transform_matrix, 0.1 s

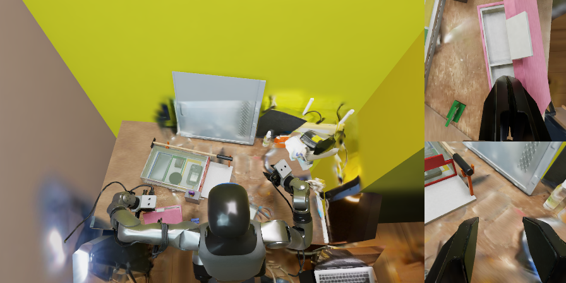R 280 -184 168, 69 55 -47, 63 -78 3, 42. L 153 310 87, -2 -48 -88, -100 5 -1, 0. Camera -143 41 1156, 50 1 -87, -3 -100 -2
right matrix: 0.351 0.631 0.692 0.280 0.319 -0.775 0.545 -0.184 0.880 0.029 -0.474 0.168; gripper: 0.042
left matrix: -0.046 -0.999 -0.018 0.153 -0.878 0.049 -0.476 0.310 0.477 -0.006 -0.879 0.087; gripper: 0.000

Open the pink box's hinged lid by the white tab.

right matrix: 0.360 0.660 0.659 0.288 0.358 -0.750 0.556 -0.173 0.862 0.036 -0.506 0.164
left matrix: -0.037 -0.999 -0.024 0.144 -0.879 0.044 -0.475 0.312 0.475 0.003 -0.880 0.092
